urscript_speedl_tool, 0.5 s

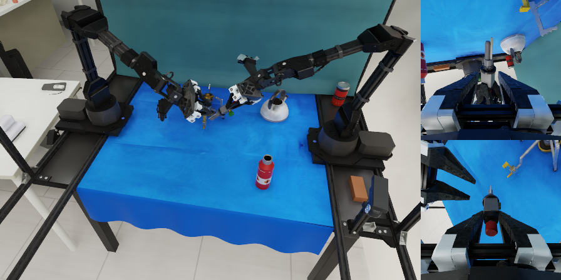R 68 604 791, -70 71 10, 61 51 60, 24. L -13 614 786, 71 67 23, -11 -22 97, 31. Camera 792, -1 70 71, 100 1 0

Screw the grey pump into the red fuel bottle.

speedl(in_tool([0.000, 0.000, 0.000, 0.00, 0.00, 0.00]), a=5) # right
rq_move(255) # right
speedl(in_tool([0.000, 0.000, 0.001, 0.00, 0.00, 0.00]), a=5) # left
rq_move(110) # left
